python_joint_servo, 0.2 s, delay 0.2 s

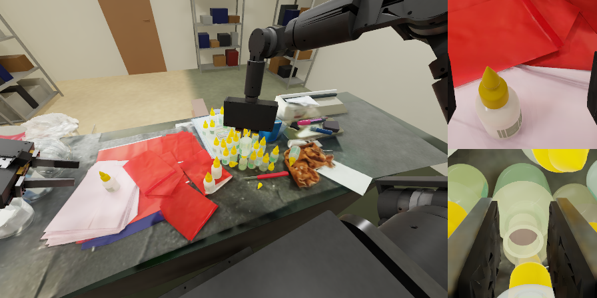R joints 37 82 105 60 -11 76 45, 471 -269 83, -12 8 -99, -61 -79 1, 17. L joints -55 54 85 -89 -25 -70 -64, 511 224 146, 0 -84 -55, -100 1 -1, 51. Torso joints 501. Base. Head -25 45. Camera 142 -32 460, 64 -30 -71, -42 -91 0
right.servo_j([0.646, 1.434, 1.825, 1.039, -0.199, 1.328, 0.780])
right.gripper.move(0.017)
left.servo_j([-0.955, 0.950, 1.489, -1.554, -0.432, -1.230, -1.114])
left.gripper.move(0.051)
torso.move(0.501)
base.move(0.000, 0.000, 0.000)
head.move(-0.436, 0.783)

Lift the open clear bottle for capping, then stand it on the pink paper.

right.servo_j([0.668, 1.454, 1.849, 0.868, -0.193, 1.517, 0.780])
right.gripper.move(0.011)
left.servo_j([-0.958, 0.955, 1.483, -1.583, -0.437, -1.207, -1.117])
left.gripper.move(0.052)
head.move(-0.434, 0.783)
